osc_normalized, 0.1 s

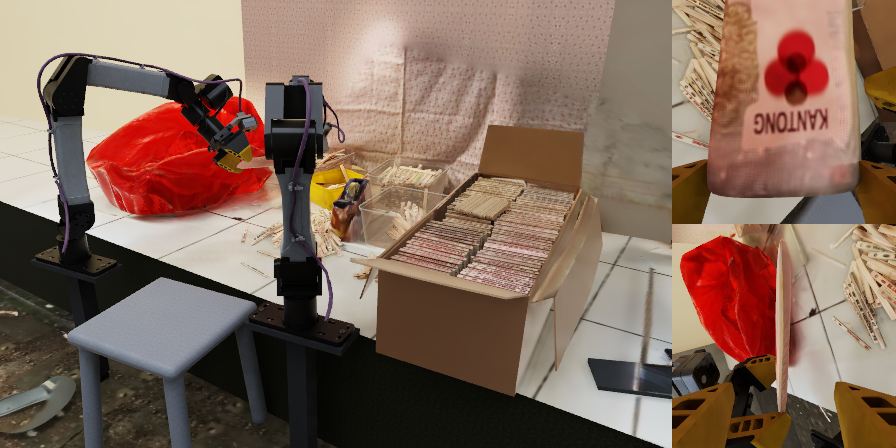R 324 -65 249, 52 65 -55, -35 -42 -84, 61. L 315 38 212, 15 -68 -72, -52 -67 53, 85. Camera -809 -776 614, 83 41 -38, 45 -90 0

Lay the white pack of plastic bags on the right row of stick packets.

[0.010, 0.017, -0.016, -0.002, 0.005, 0.004, -0.30, 0.000, 0.001, 0.003, -0.003, 0.000, -0.004, 0.05]
